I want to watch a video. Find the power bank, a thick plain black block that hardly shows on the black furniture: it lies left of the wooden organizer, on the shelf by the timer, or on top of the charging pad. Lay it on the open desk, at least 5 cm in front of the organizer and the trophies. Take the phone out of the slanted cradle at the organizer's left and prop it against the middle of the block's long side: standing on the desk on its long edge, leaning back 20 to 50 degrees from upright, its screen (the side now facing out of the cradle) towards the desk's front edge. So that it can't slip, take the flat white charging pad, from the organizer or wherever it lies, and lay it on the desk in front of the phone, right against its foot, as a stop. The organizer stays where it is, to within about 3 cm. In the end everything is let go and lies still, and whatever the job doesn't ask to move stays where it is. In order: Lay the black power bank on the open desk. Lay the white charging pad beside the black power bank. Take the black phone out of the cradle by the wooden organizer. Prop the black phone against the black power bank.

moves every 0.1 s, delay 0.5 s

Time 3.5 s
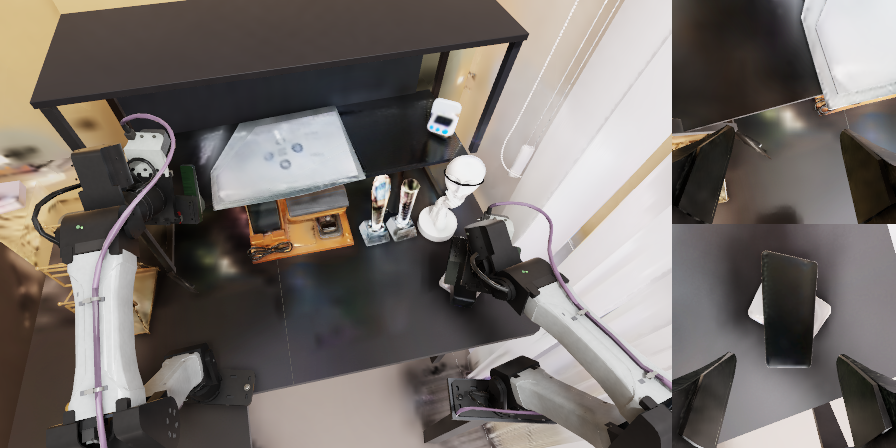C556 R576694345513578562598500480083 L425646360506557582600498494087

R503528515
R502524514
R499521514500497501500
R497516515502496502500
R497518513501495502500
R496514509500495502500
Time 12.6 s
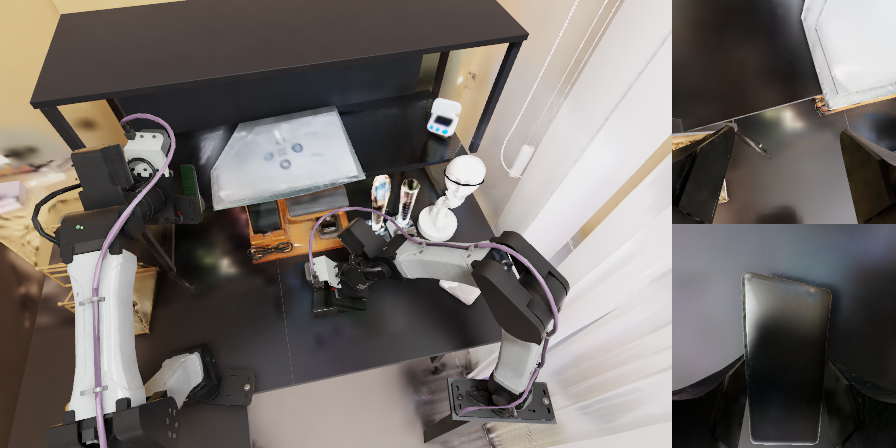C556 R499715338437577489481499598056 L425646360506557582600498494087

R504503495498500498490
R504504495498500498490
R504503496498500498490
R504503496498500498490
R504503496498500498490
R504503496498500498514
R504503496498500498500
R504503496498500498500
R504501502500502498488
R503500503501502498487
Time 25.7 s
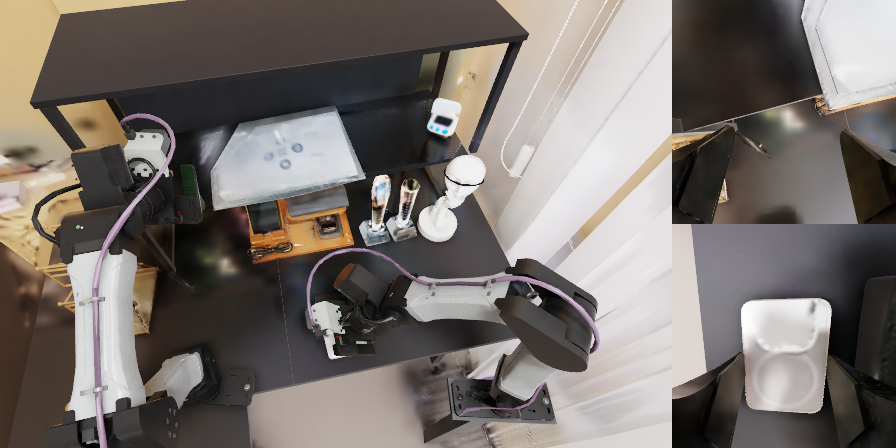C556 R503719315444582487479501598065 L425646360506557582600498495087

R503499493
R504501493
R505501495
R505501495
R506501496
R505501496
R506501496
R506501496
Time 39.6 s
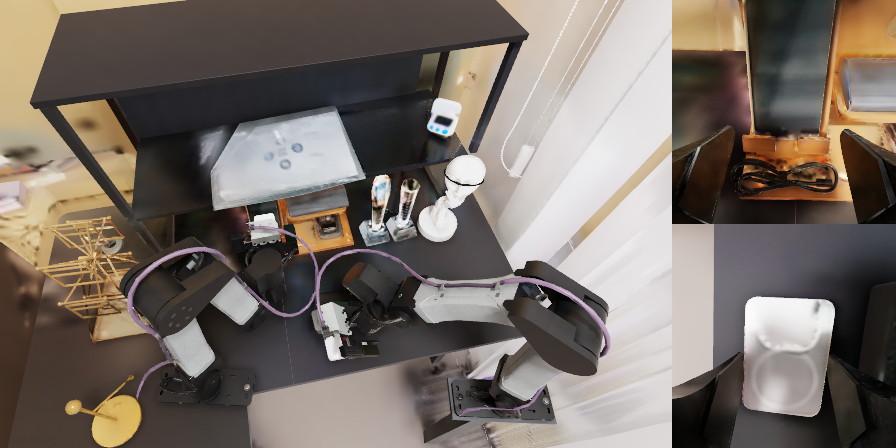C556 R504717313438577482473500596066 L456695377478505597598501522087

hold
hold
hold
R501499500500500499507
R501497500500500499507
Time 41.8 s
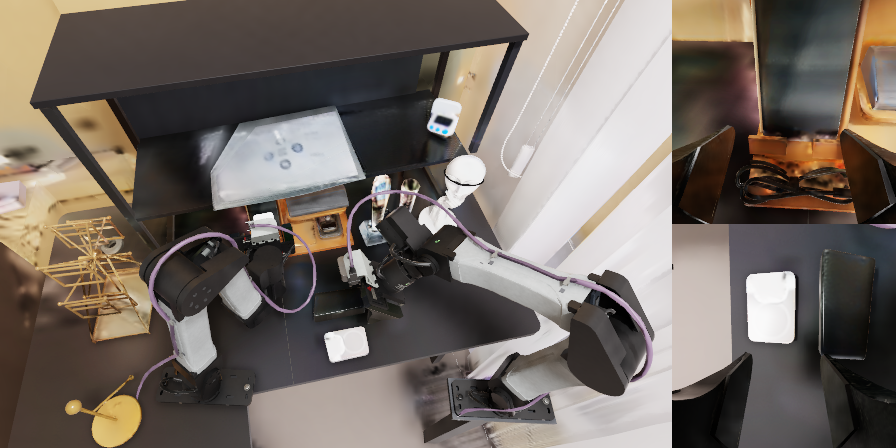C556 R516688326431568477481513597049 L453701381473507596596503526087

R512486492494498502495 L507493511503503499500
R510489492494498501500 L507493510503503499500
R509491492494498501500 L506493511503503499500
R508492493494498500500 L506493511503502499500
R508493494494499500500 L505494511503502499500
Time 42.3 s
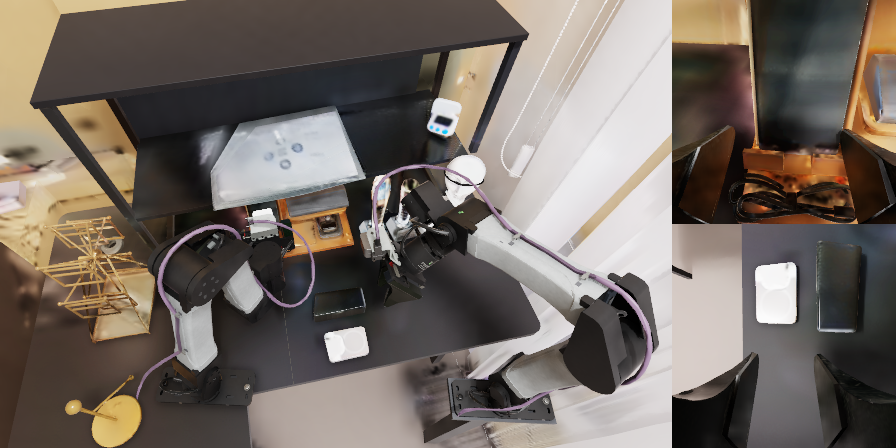C556 R523680328428565474480517597044 L452701383474507596596502526087

R507494494494499500500 L504494511503501499500
R506496493494499500500 L504494511502501499500
R504497492495499500500 L505494510
R502498492495499500500 L505494510
R502498492496499500500 L505494510
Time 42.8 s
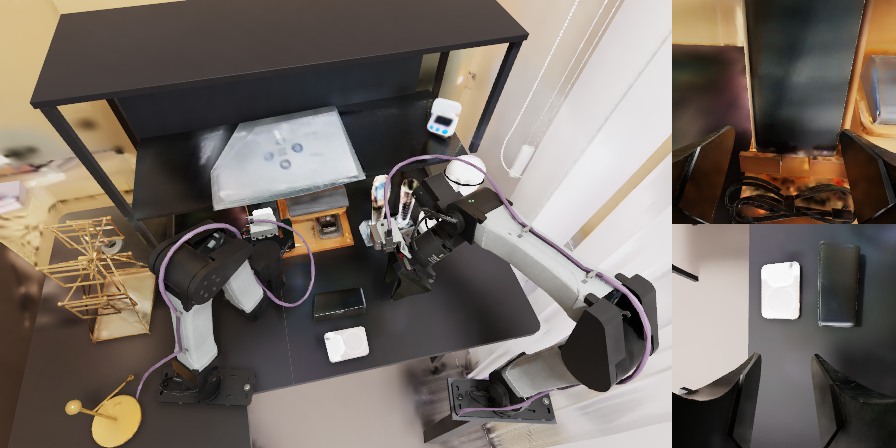C556 R525677329427563472480519596041 L453701384475507597597502525087

R501498493496499500500 L504494509
R501499493496500500500 L504497505
R501499494497500500500 L503500501
R501500496 L503500501
R501500497 L502499500
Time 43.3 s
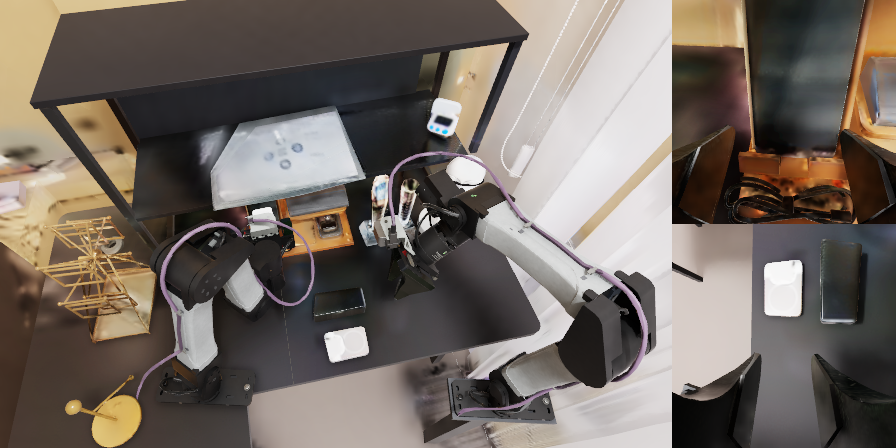C556 R527676328427562471479520596041 L453700386474505597597500526087

R501500498 L502498500
hold
hold
hold
L501499500501501500460
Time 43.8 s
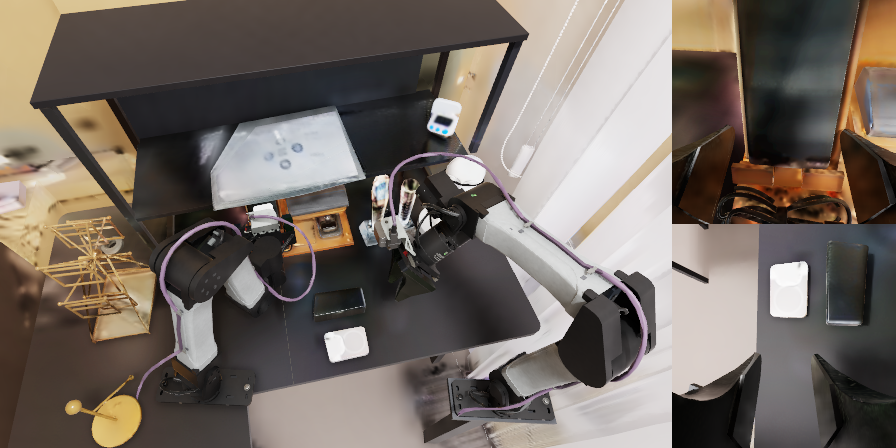C556 R527676327427561469479523595041 L454700387475505597597500525087

L500499500501500500460
L500499500501500500460
L500498500501500500460
L500499500501500500460
hold
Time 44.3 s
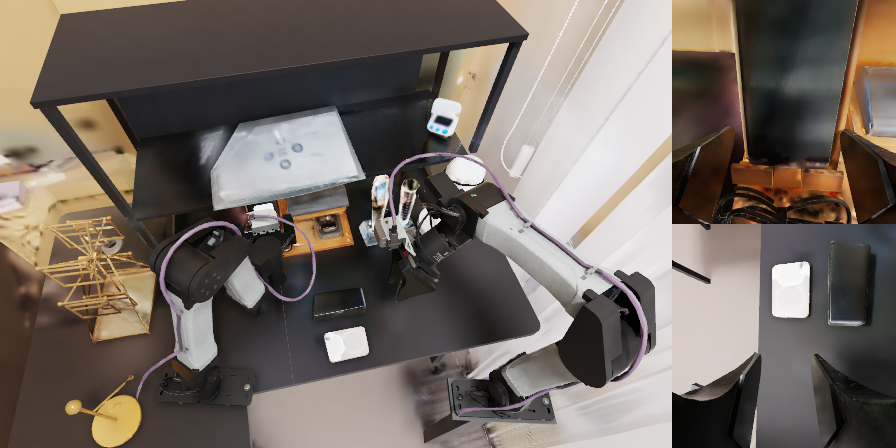C556 R527676327427561469479523595041 L454700387476506597597501524072

hold
hold
hold
hold
hold
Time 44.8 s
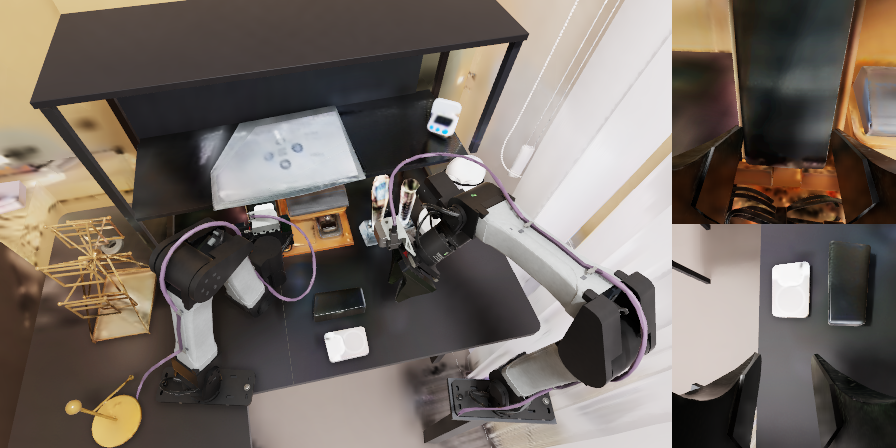C556 R527676327427561469479523595041 L454700387476505597597501524072

L499498499
L500497499
L496496497
L492495494
L482494491
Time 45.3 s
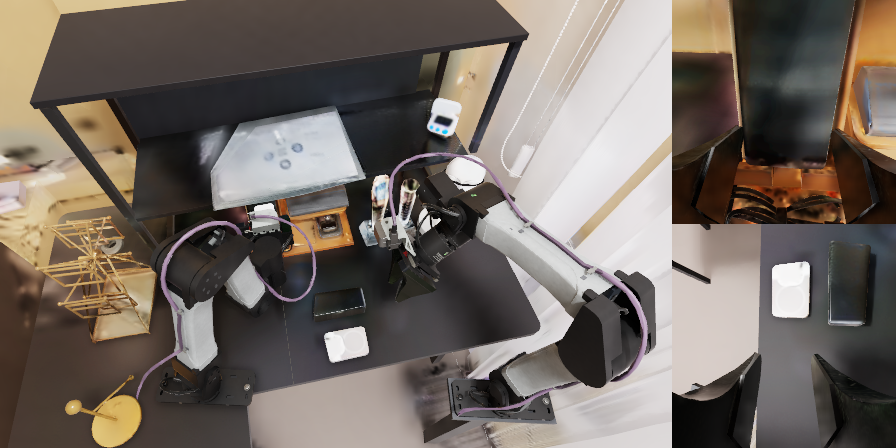C556 R527676327427561469479523595041 L454700387476505597597501524072

L473494488
L464495487
L462495487
L464495486
L466495486
L476497480499503499490
L484499474497503498490
L502495467496504496490
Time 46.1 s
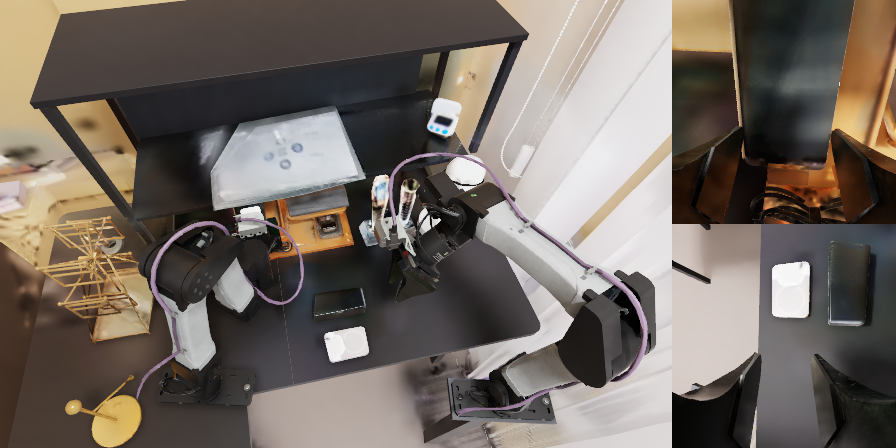C556 R527676327427561469479523595041 L443700384474506596597501526072

L513495462493503495490
L526494459491502496490
L534501455488501497490
L535510454484503505490
L532516454482504514490
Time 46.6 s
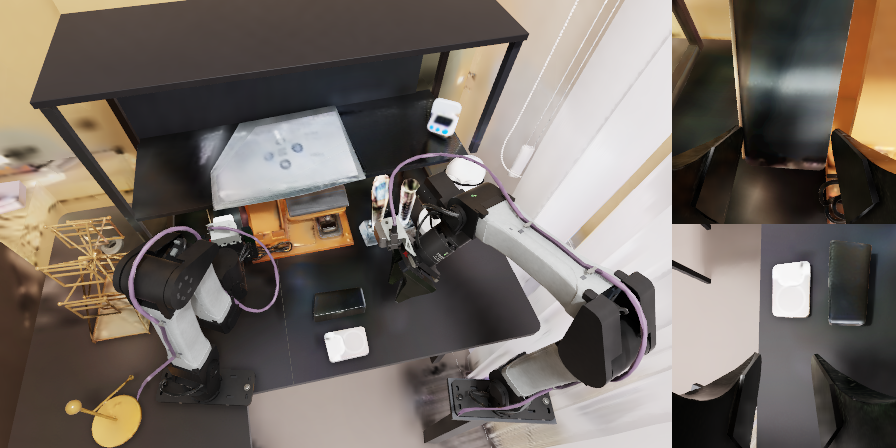C556 R527676327427561468479524595041 L432701375474510596597503526072

L534509459485509524490
L538496465491514528490
L539486469496518530490
L539481472498519532490
R496501502499500500500 L535482473501517535490
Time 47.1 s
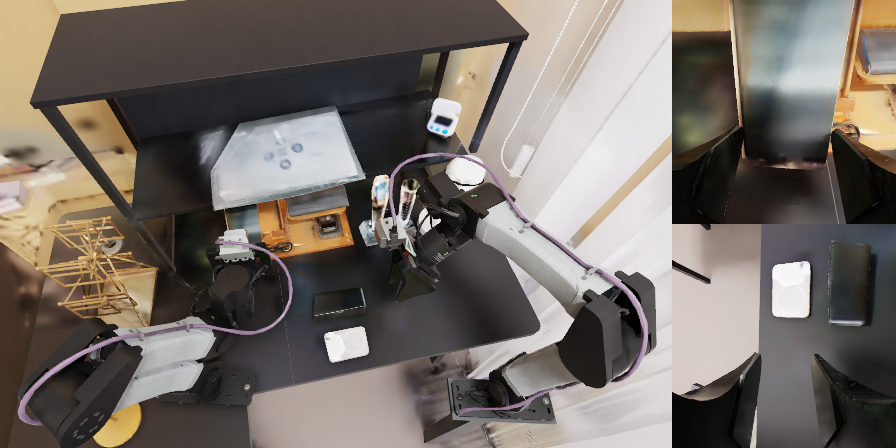C556 R527676327427561469479523595041 L454696358496519598600505503072

R493501504 L533485473504515538490
R481502512496501502500 L526492473507511542490
R468504519494502503500 L520493473510508544490
R457507524493502504500 L518490474512507544490
R451507523494501506500 L517488475514506543490
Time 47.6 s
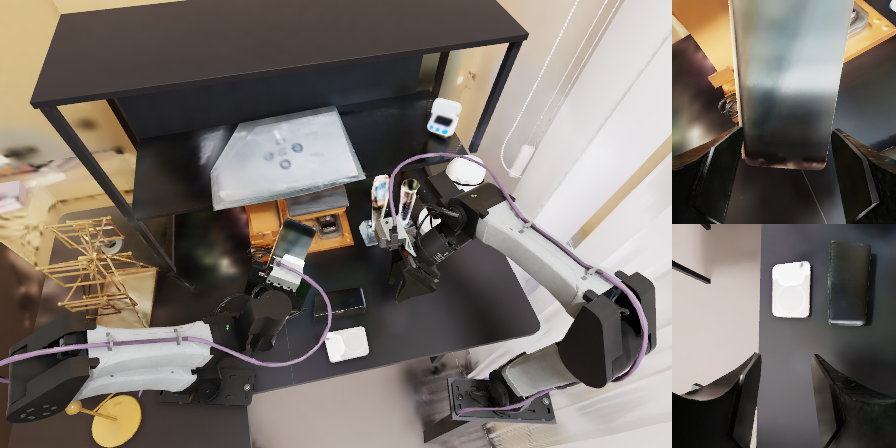C556 R527676327427561469479524595041 L477693343523527594587539468072

R452508513497500506500 L512490478515506541490
R454510507499500506500 L507494481516505540490
R457512502501500505500 L498500487516504536490
R460517500501500504500 L494504491515503531490
R468519500 L489501496514502523490
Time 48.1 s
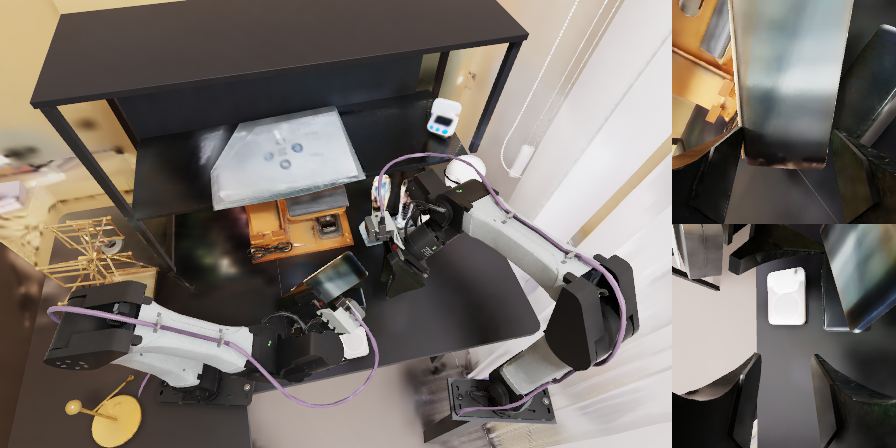C556 R520679331426559466482532593041 L492695330530533590551574456072

R473518501 L489496500513500516490
R480513504 L490487503512499510490
R486511504 L490484504512498507490
R489510504 L491482505512498505490
R491511503 L491482505511498505490
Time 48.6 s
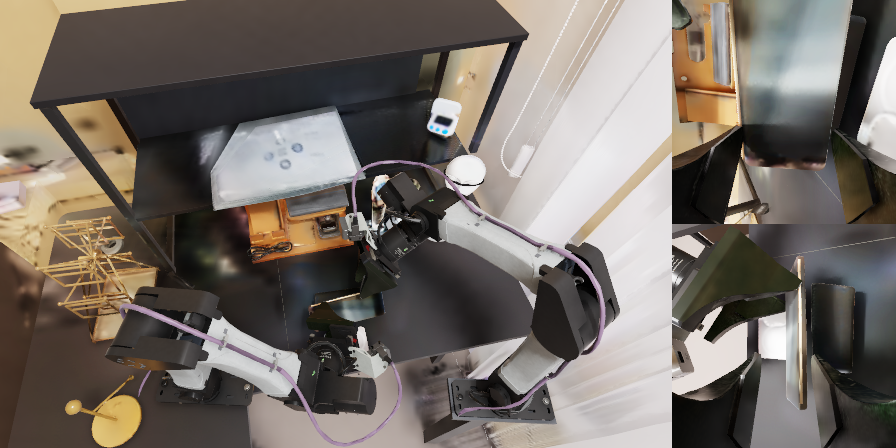C556 R508683331424555465481532593041 L497703322528537589513590459072

R491511502 L491482505511498505490
R492511502 L491482505511497505490
R493509502 L491483504510497504490
R496505502 L493486504509498503490
R498502502 L494489503507498502490
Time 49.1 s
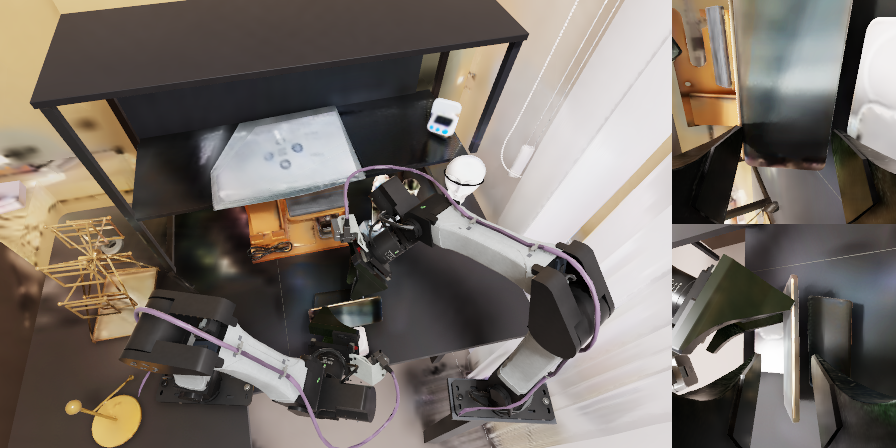C556 R505683331423554466482532593041 L497705321527537589508591460072

L496493502504499501490
L497496501
hold
hold
hold
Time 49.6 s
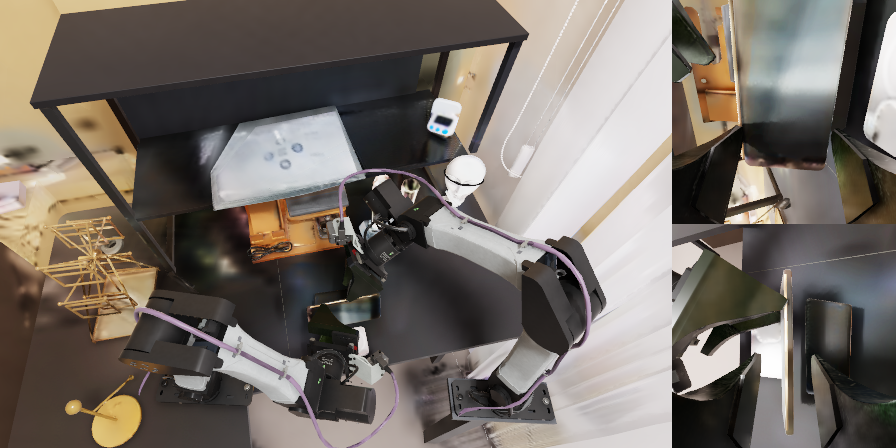C556 R503686332424554465481532593041 L496701322525531592506594467072

hold
R498503498
R496506497499498500500
R495510495499498500488
R495513495499498500488
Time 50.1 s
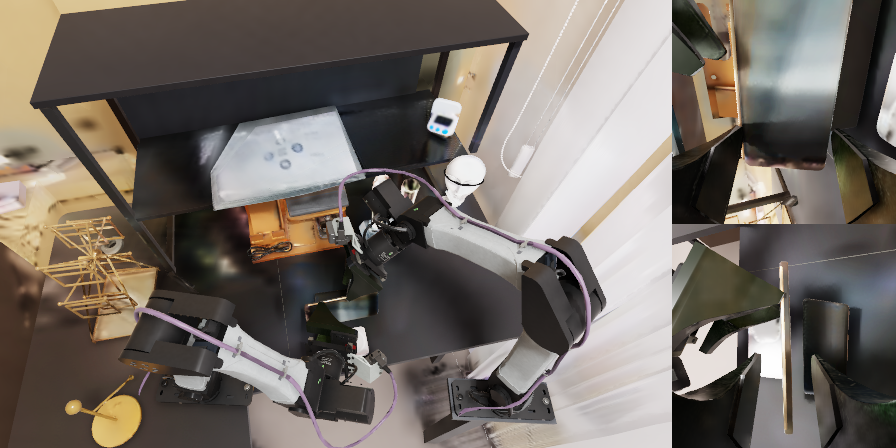C556 R503686332424555466481531593041 L495700323524529593505595469072

R495511495500498500492
R495509496
R495507497500498501500
R496508497
R496509497
R497508496500498500500
R498505498
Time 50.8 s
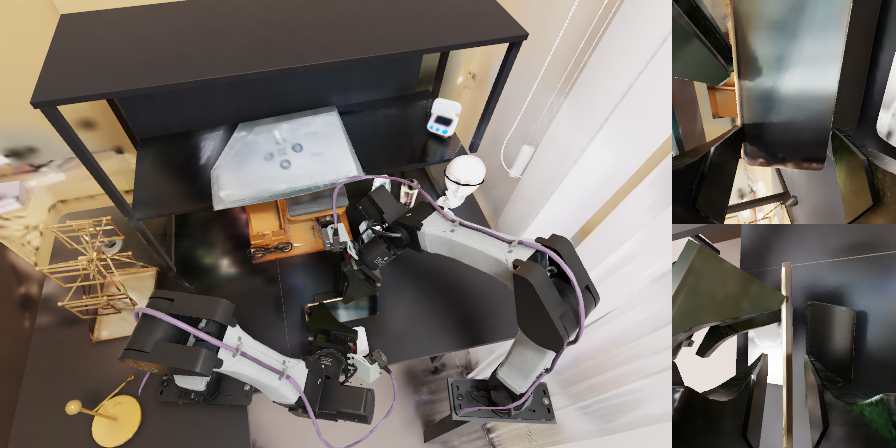C556 R501690330425555463478532592029 L495700323524529593505595469072

R499503499
hold
hold
hold
R499500501501500501471
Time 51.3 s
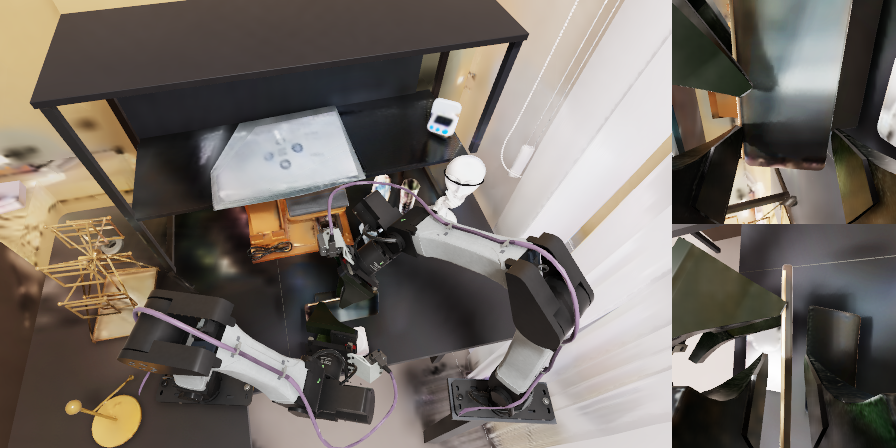C556 R499693329426555462477533592029 L495700323524529593506595469072

R499500501501500501471
R500500500501500501486
R500500500500500501493
R500500500500500501493
R500500500501499501493
hold
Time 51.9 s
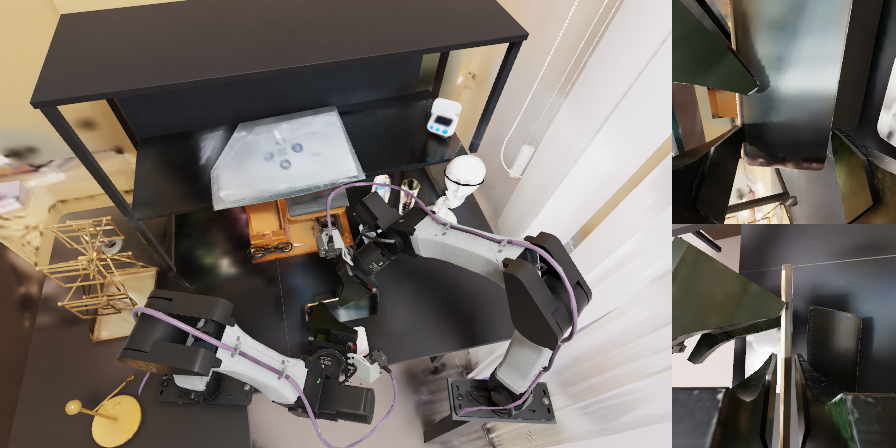C556 R499693329426555462477533592008 L495700323524529593506595469072

hold
hold
hold
hold
hold
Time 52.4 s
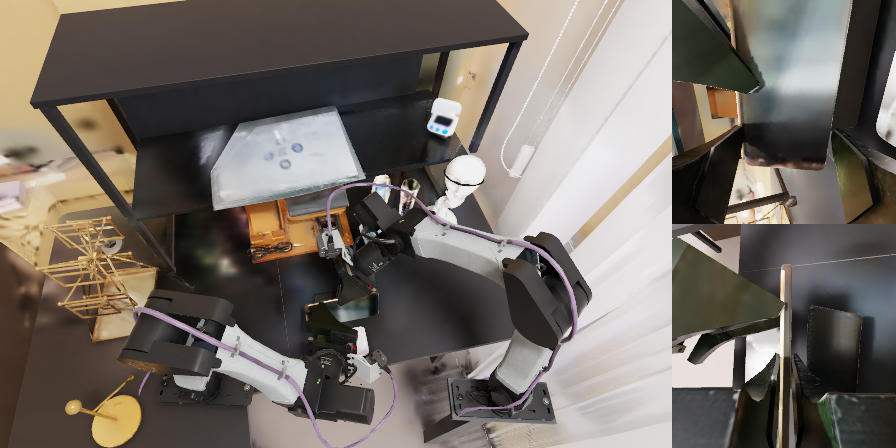C556 R499693329426555462477533592009 L495700323524529593505595469072

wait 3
L500500500500499500506
hold
L499499495500500499515
L499497491500500499514
R500498500 L495493482501500500511
R499496500497503499493 L493488475
R499497499497503499493 L481481475
R499498499497503499493 L468478480502498505500
R499501499499503500493 L458472493503497508500
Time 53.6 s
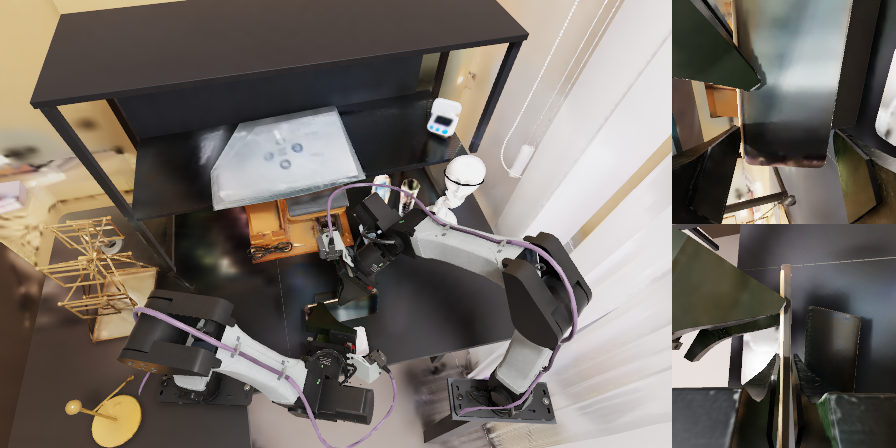C556 R500694329426555462474529592008 L494700322525529592506595468086

R499505498501502501493 L457466500503497507500
R499505498502502501493 L463466504502497506500
R497503499504502502493 L468469505501498506500
R495500500505502503493 L472474507501498508500
R496498499505502503493 L476478507501498509500
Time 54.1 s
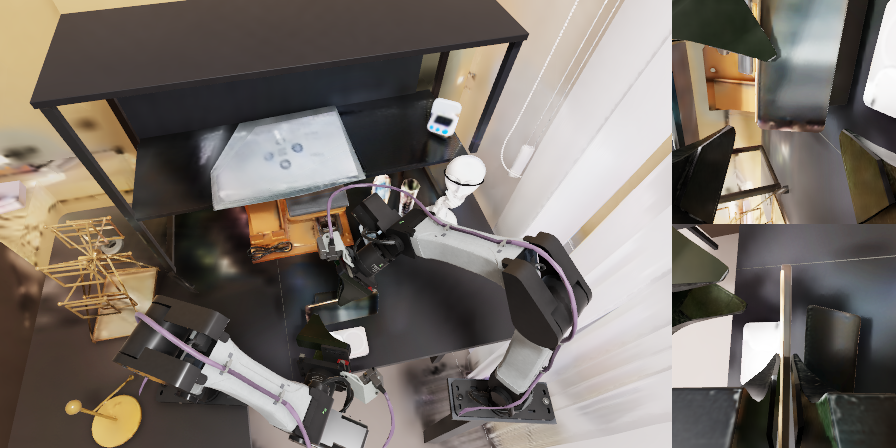C556 R499694329426555462476531592008 L490694312528529591510594467086

R496495500505502503493 L479482506501499509500
R495492501505502504493 L482486505501499509500
R495490502505501504493 L485489504501499509500
R496490501504501504493 L487491503501499509500
R496490501504501504493 L488492503501499508500
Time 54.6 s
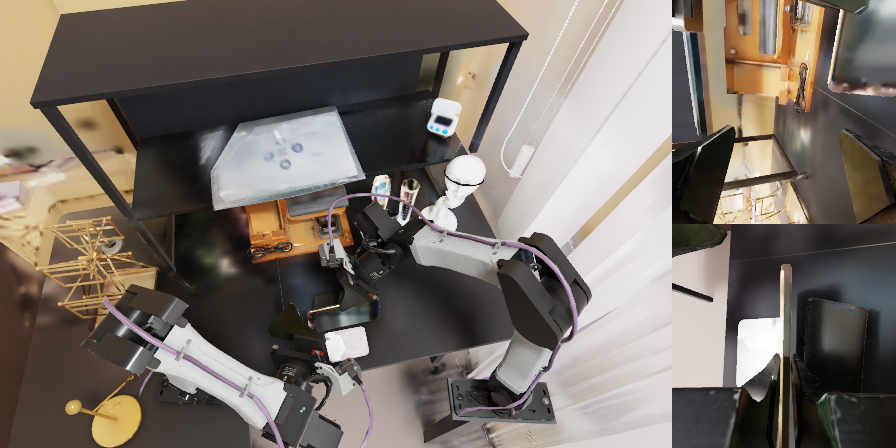C556 R500700327426557464478530593008 L481682314527528592514594468086

R497491500504501503493 L488492503500499507500
R496490500504501503493 L488491503500499507500
R496490500504501503493 L489491503500499507500
R496489501503501504493 L491493502501499508500
R497489501503501503493 L492496501501499508500
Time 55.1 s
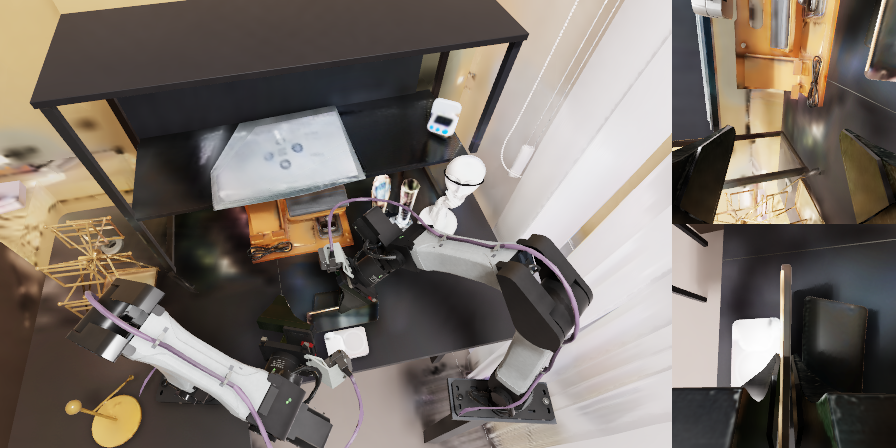C556 R500701327426557466478528594008 L477678316527528592512594468086

R497488501503501503493 L494497501501499508500
R497488501503501503493 L495498500500499507500
R497489500502501503493 L495498500500499506500
R498494500 L496498500500499506500
L496499500500499506500
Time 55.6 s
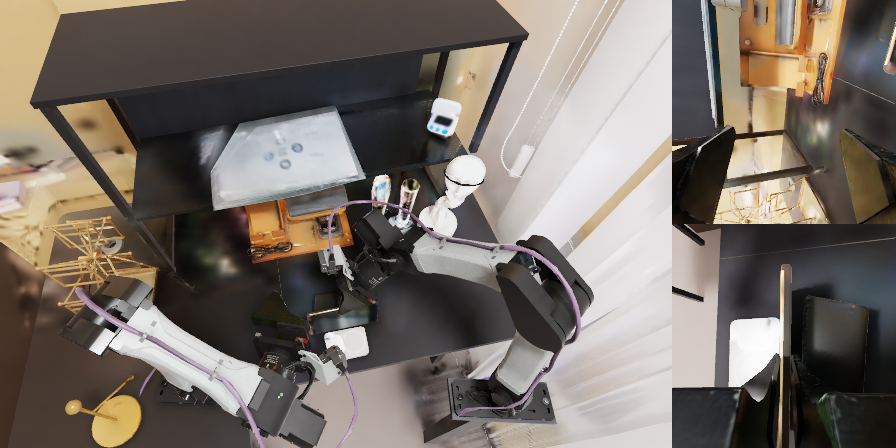C556 R500702327425558467479527594008 L475676317526528592512594469086

L498500499499499504500
L499501499500499503500
hold
hold
hold
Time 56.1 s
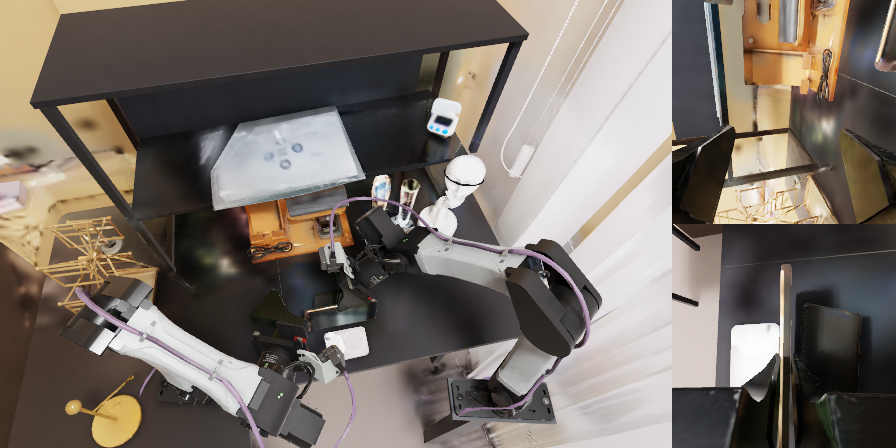C556 R499699327424556469479524595008 L474675317525528593509595469086

hold
hold
R500502500
R500504500
R500508501499499500493
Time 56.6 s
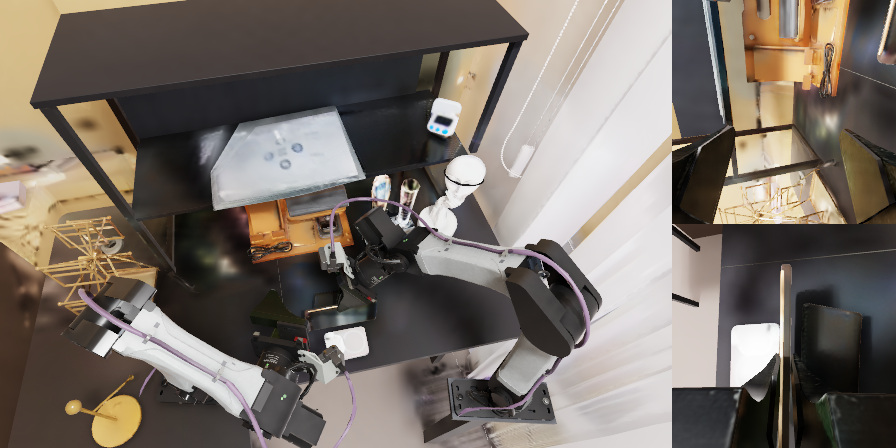C556 R499699327424556469479524595008 L474675317524528593507595469086

R500511501498499499493
R499511501
R500514502495499498493
R500516503492499498493
R499514503491499498493
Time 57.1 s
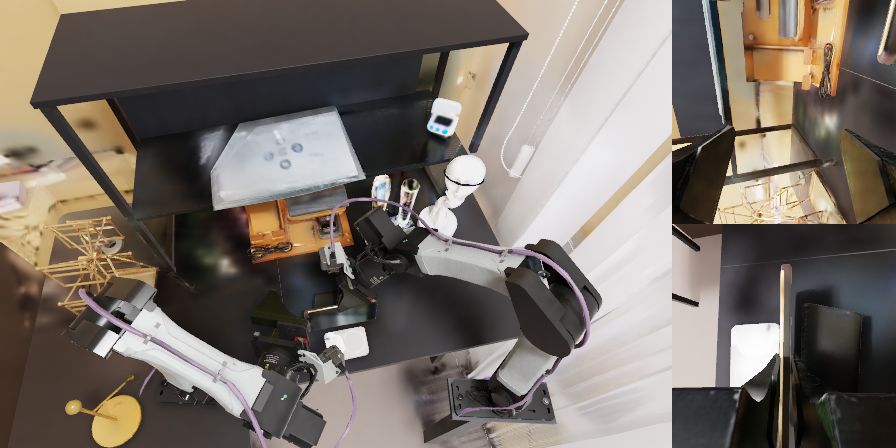C556 R499699327423556469479524595008 L474675317524528593507595469086

R498509503488499498493
R497503505485499499493
R498503505484500498493
R501504502485500497493
R503504499488499497493
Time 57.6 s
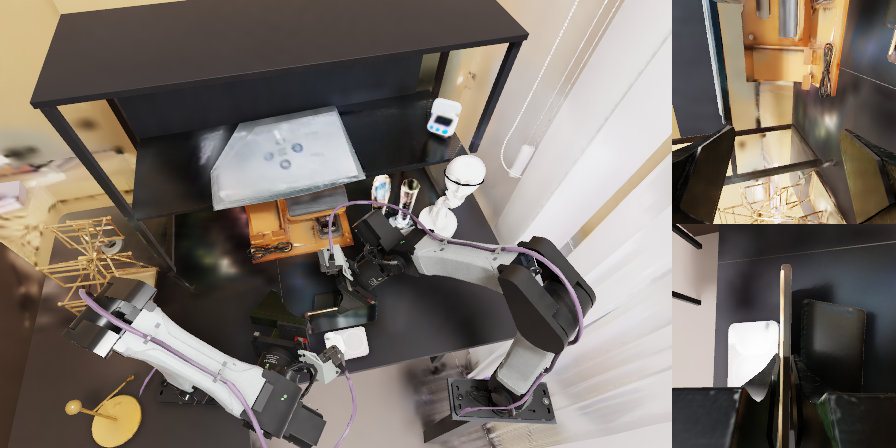C556 R499704327425557466479528594008 L474675317524528593507595469086

R504503498490499497493
R504503498491499498493
R504503498492499499493
R504502499492500499493
R504502499494500499493
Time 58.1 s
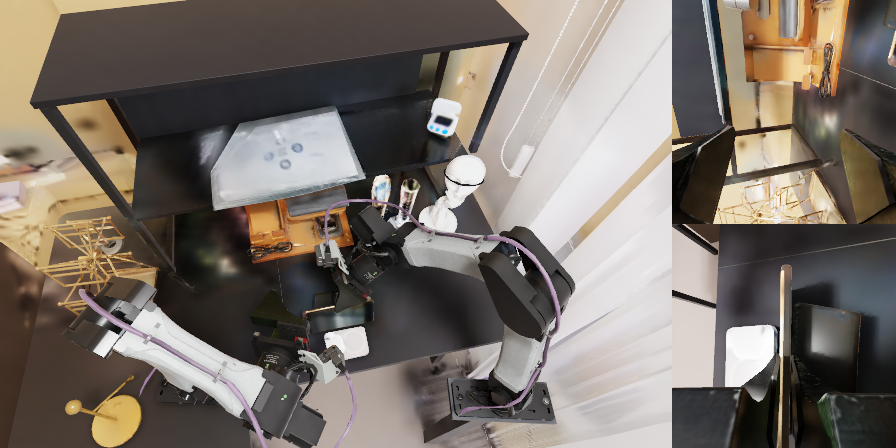C556 R497704329425555462480536591008 L474675317524528593507595469086

R503502498496499499493
R502502497
R501502498
hold
hold
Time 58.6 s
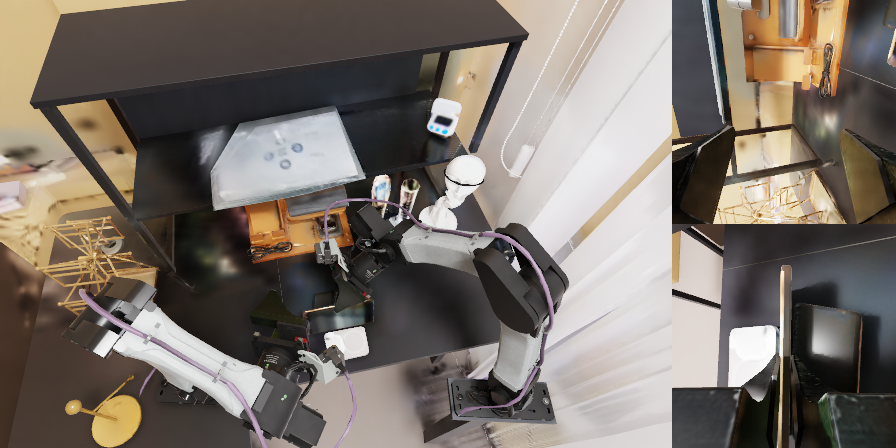C556 R498704329425552459480541589008 L474675317524528593507595469086

hold
R500501500500500499506
R500500501
R500500501500500499514
R500499501
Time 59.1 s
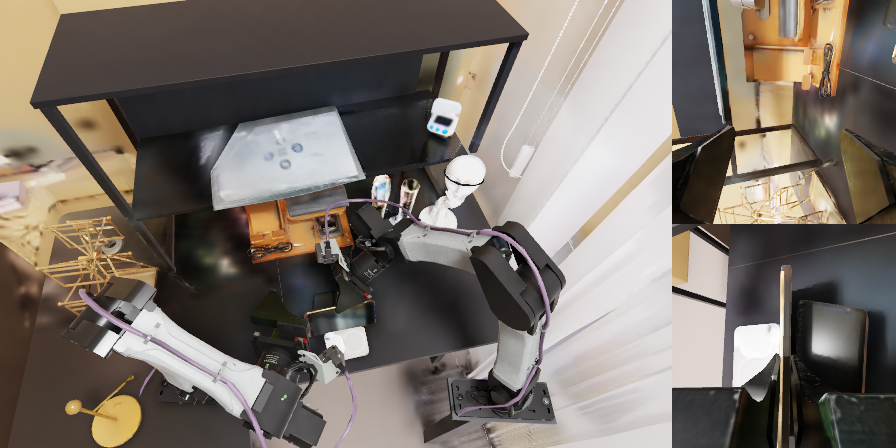C556 R498705329426552457479543588008 L474675317524528593507595469086

R500498501501501500509
R500497502
R500496502501501500510
R500495503501501500510
R501491505501501500514
R502487508502501500509
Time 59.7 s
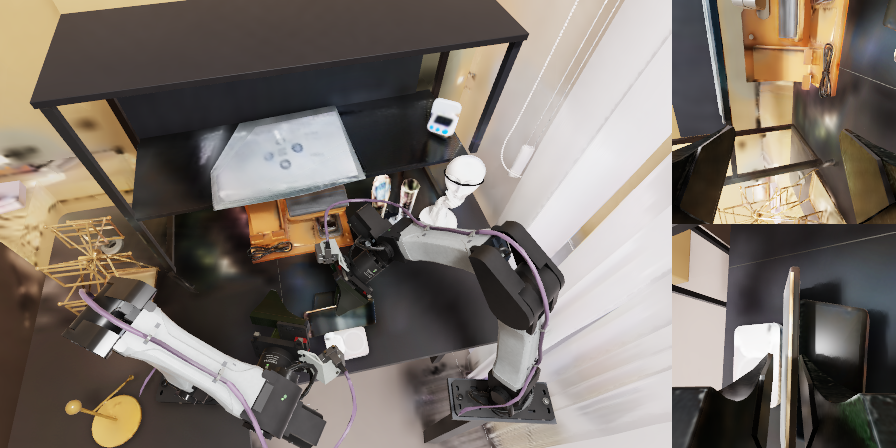C556 R498705329426552457479543588021 L474675317524528593507595469086

R506478511505501501507
R510471512508501501500
R519463502511501502500
R526454492515500504500
R533452478519500504500
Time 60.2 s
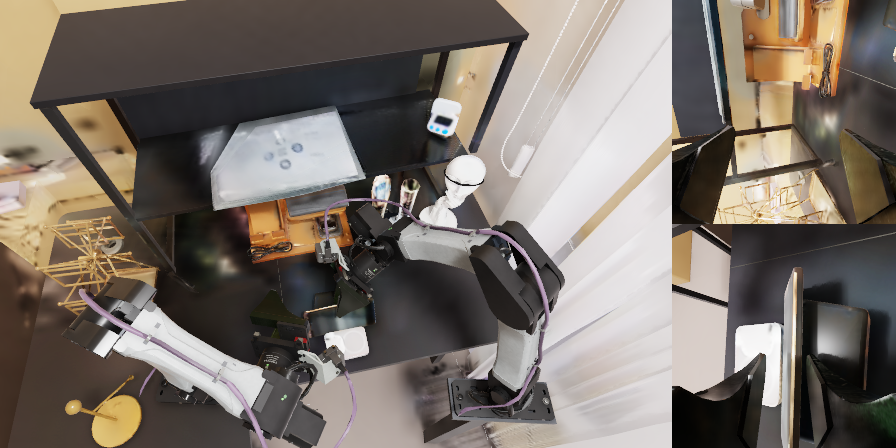C556 R498704329426552457479543588038 L474675317524528593507595469086

R540461468519501502500
R536478471515502498500
R528489478512503497500
R517501489508503495500
R511508494505502494500
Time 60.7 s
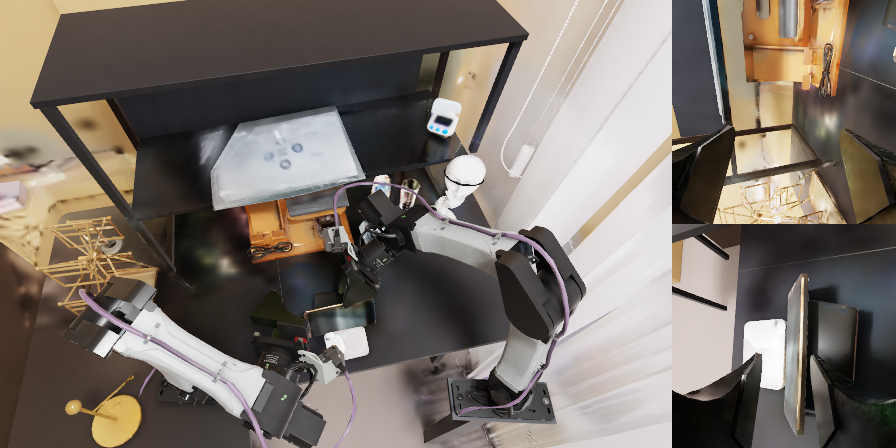C556 R505687327422551463475530592040 L474675317524528593507595469086

R507508498504502495500
R506508499504502496500
R505507499504502496500
R505507499504502496500
R504505499504502497500
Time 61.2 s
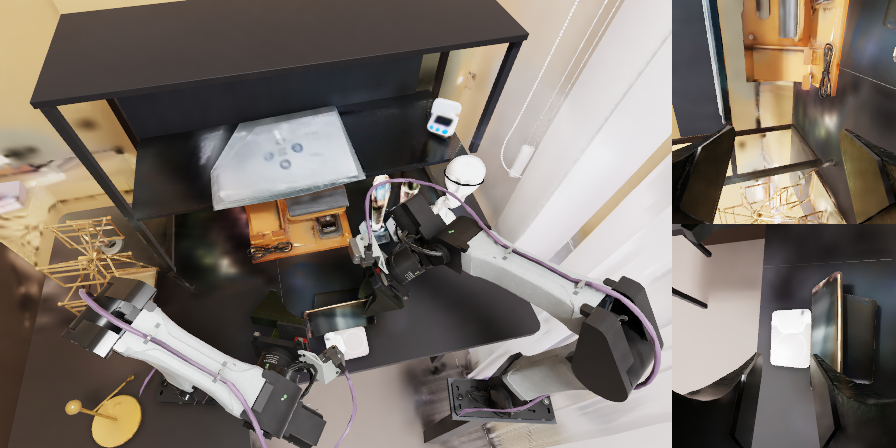C556 R512680321421552468476521595040 L474675317524528593507595469086

R503502500504501498500
hold
hold
hold
hold
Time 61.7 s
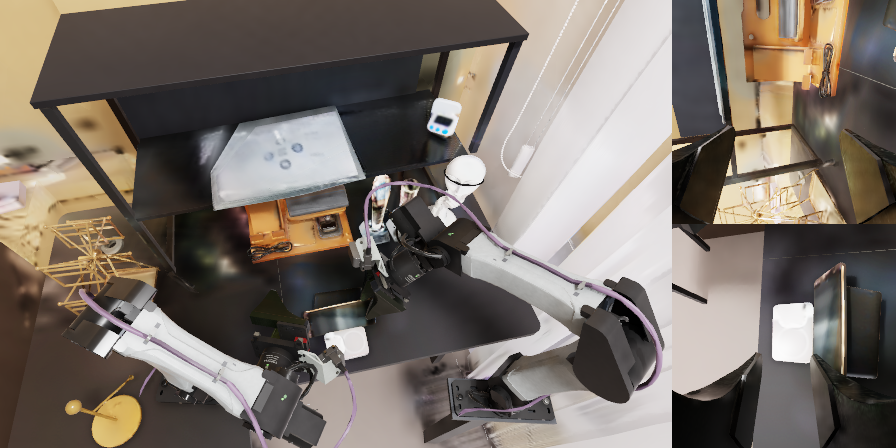C556 R513682320423556470477520595040 L474675317524528593507595469086

hold
hold
hold
hold
hold
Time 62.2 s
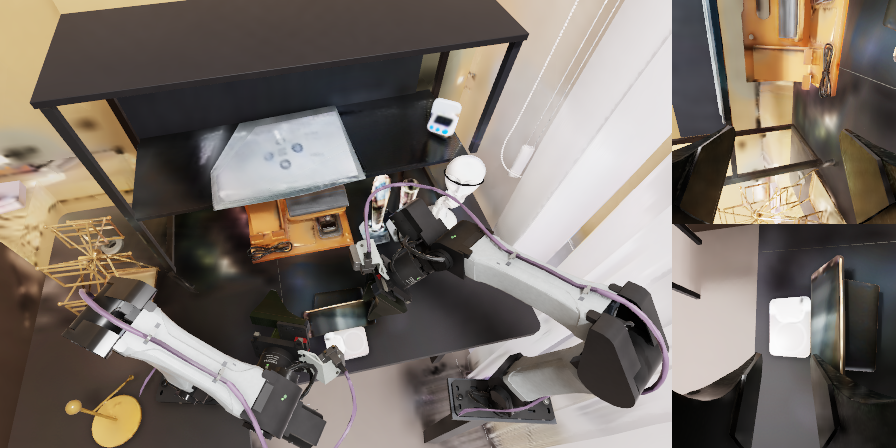C556 R513683320423557472478518596040 L474675317524528593507595469086

hold
hold
hold
hold
hold
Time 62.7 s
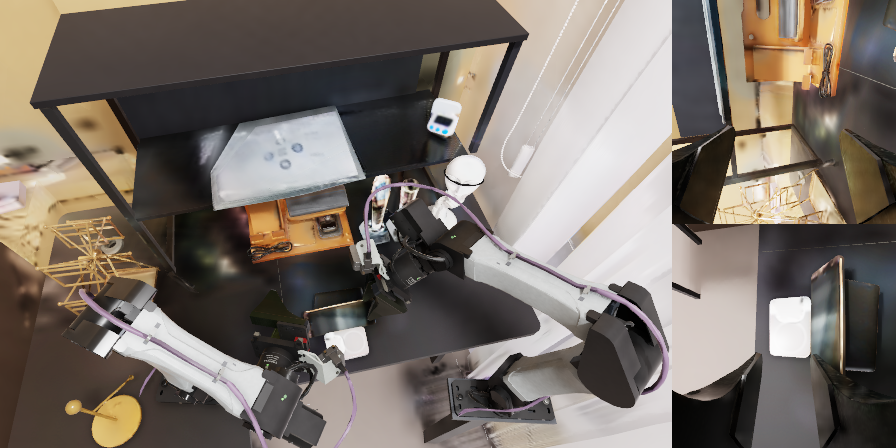C556 R513683320423557472478518596040 L474675317524528593507595469086

hold
hold
hold
hold
hold
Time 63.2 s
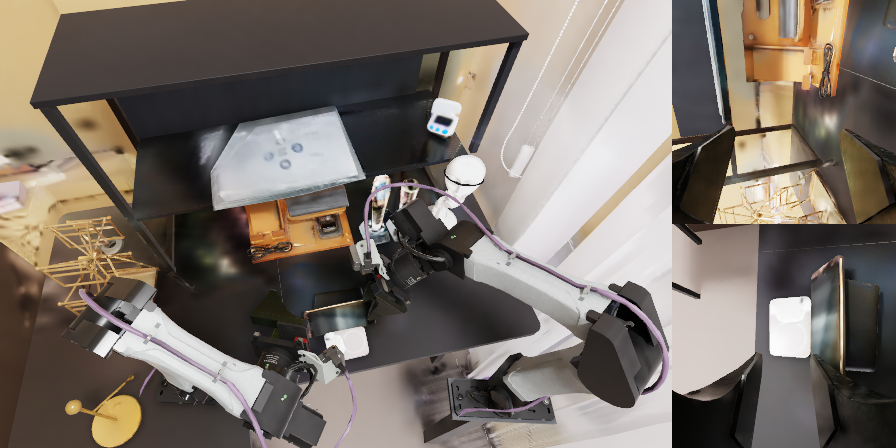C556 R513683320423557472478518596040 L474675317524528593507595469086

done
